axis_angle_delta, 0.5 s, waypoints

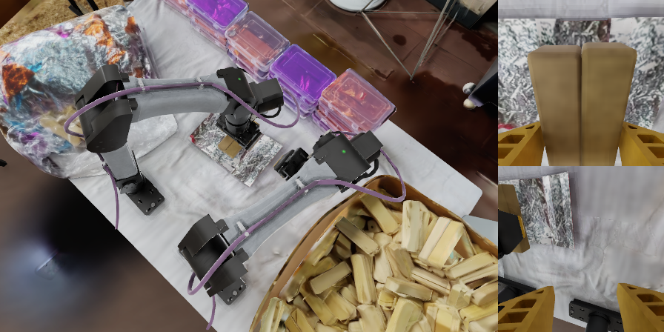R 285 -151 197, -2 34 -94, 9 -94 -34, 46. L 291 33 98, -1 1 -100, 11 -99 -1, 51. Camera 98 -202 893, 19 19 -96, 71 -71 0

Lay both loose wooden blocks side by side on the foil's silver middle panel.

right position: 0.0 0.0 0.0; gripper: 4.7
left position: -0.3 -0.2 -6.8; rotation: 0.03 0.07 1.00 0.5; gripper: 4.1
